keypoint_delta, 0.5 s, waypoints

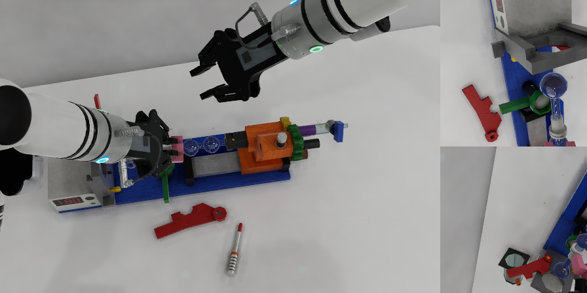R -18 524 363, -67 74 8, 40 45 -80, 25. L -72 621 316, 39 85 35, -5 -36 93, 10. Camera 785, 0 89 46, 100 0 0

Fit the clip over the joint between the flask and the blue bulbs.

R500500500498498503502502496 L490501516511504479514493496
